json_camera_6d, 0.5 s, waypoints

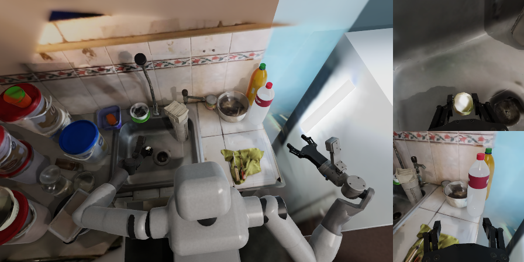R 426 44 931, -48 -61 63, 86 -45 22, 72. L -309 114 1407, 19 -31 93, 97 20 -13, 33. Camera 1325, -2 -48 -88
{"right": {"position": [0.426, 0.044, 0.931], "rotation": [-0.150, -0.646, -0.748, 0.864, -0.453, 0.218], "gripper": 0.072}, "left": {"position": [-0.309, 0.114, 1.407], "rotation": [0.142, -0.931, -0.337, 0.972, 0.196, -0.131], "gripper": 0.033}}

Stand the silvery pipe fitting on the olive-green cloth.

{"right": {"position": [0.426, 0.044, 0.931], "rotation": [-0.150, -0.646, -0.748, 0.864, -0.453, 0.218], "gripper": 0.072}, "left": {"position": [-0.154, 0.073, 1.338], "rotation": [0.175, -0.887, -0.428, 0.870, 0.343, -0.355], "gripper": 0.024}}
